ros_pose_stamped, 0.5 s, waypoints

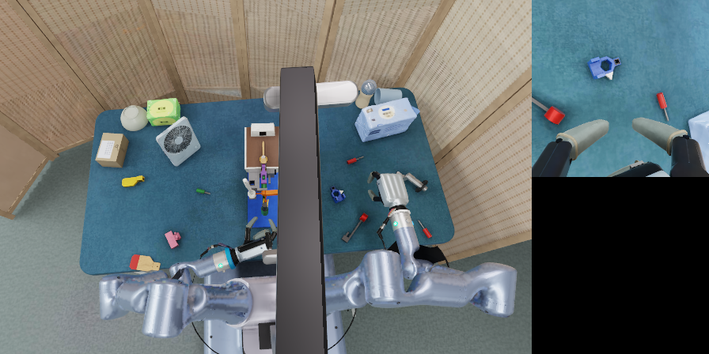R 329 -351 184, 36 33 -87, 93 -6 36, 21, tips 3 76 130, 5 122 137, -7 87 84, -25 86 81, -44 91 80. L 241 16 190, 97 -24 4, -24 -97 0, 35, tips -1 65 137, 1 123 144, 11 83 87, 29 84 82, 48 90 80. Camera -38 22 1253, 37 -2 -93, -8 -100 -1
right_pose: {position: {x: 0.3287, y: -0.3509, z: 0.1845}, orientation: {x: 0.683, y: 0.686, z: 0.250, w: 0.012}}
right_gripper: {position: 0.0208}
right_thumb: {thumb_x: 0.0029, thumb_y: 0.0763, thumb_z: 0.1304}
right_index: {index_x: 0.0052, index_y: 0.1217, index_z: 0.1372}
right_middle: {middle_x: -0.0069, middle_y: 0.0868, middle_z: 0.0838}
right_ring: {ring_x: -0.0251, ring_y: 0.0862, ring_z: 0.0807}
right_little: {little_x: -0.0443, little_y: 0.0910, little_z: 0.0802}
left_pose: {position: {x: 0.2411, y: 0.0155, z: 0.1901}, orientation: {x: 0.688, y: -0.084, z: 0.715, w: 0.086}}
left_gripper: {position: 0.0349}
left_thumb: {thumb_x: -0.0013, thumb_y: 0.0651, thumb_z: 0.1365}
left_index: {index_x: 0.0009, index_y: 0.1228, index_z: 0.1441}
left_middle: {middle_x: 0.0111, middle_y: 0.0828, middle_z: 0.0871}
left_ring: {ring_x: 0.0290, ring_y: 0.0836, ring_z: 0.0823}
left_little: {little_x: 0.0477, little_y: 0.0896, little_z: 0.0800}

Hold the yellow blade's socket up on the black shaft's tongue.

right_pose: {position: {x: 0.3288, y: -0.3508, z: 0.1845}, orientation: {x: 0.683, y: 0.686, z: 0.251, w: 0.011}}
right_gripper: {position: 0.0253}
right_index: {index_x: 0.0052, index_y: 0.1216, index_z: 0.1371}
left_pose: {position: {x: 0.3123, y: 0.1848, z: 0.1528}, orientation: {x: 0.753, y: 0.158, z: 0.639, w: -0.013}}
left_gripper: {position: 0.0414}
left_index: {index_x: 0.0009, index_y: 0.1227, index_z: 0.1441}
left_middle: {middle_x: 0.0111, middle_y: 0.0828, middle_z: 0.0870}
